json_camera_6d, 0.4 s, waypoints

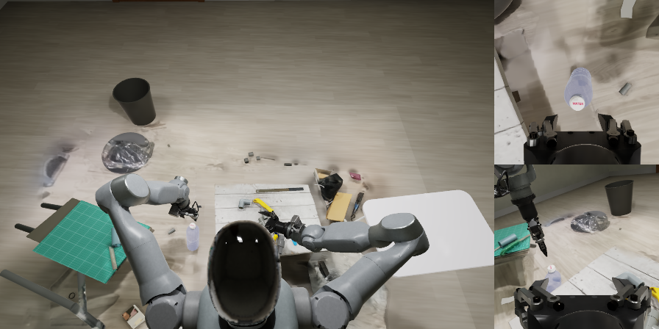R 30 252 1327, -80 -13 58, 55 -56 62, 96. L -283 269 1431, 3 54 84, -96 -21 17, 62. Camera 1413, -1 -55 -84
{"right": {"position": [0.030, 0.252, 1.327], "rotation": [-0.243, -0.821, -0.518, 0.548, -0.556, 0.625], "gripper": 0.096}, "left": {"position": [-0.283, 0.269, 1.431], "rotation": [-0.272, 0.811, -0.518, -0.962, -0.214, 0.168], "gripper": 0.062}}

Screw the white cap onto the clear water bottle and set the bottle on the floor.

{"done": true}
